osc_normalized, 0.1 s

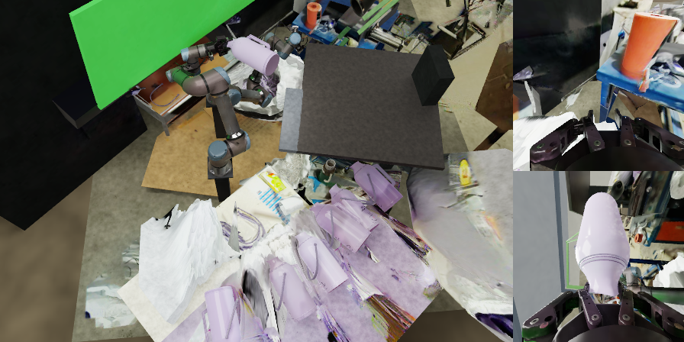R 128 365 712, 97 22 4, 6 -5 -100, 58. L 593 716 373, 12 70 -71, 99 -15 3, 48. Camera 122 -1442 2481, 4 45 -89, 100 -8 1

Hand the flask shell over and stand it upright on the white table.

[0.034, -0.072, 0.043, 0.030, 0.010, -0.035, 0.61, 0.000, 0.000, 0.000, 0.000, 0.000, 0.000, -0.10]
